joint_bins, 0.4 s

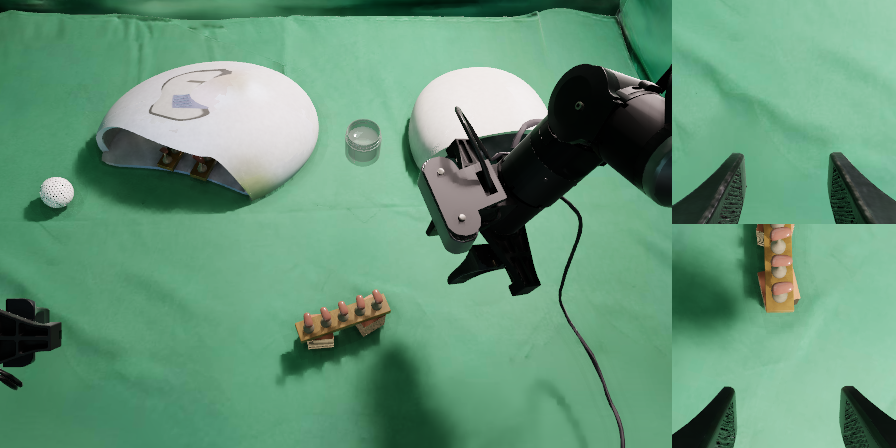R joints 14 98 -69 27 68 -107, 289 -132 125, -7 39 -92, 96 29 5, 50. L joints -16 52 -36 13 51 -17, 207 282 155, 50 -1 -87, -2 -100 0, 41. Camera -1 -13 681, 50 0 -86, -1 -100 0

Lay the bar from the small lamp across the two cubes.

128 128 128 128 128 128 128 128 128 128 128 128 128 107
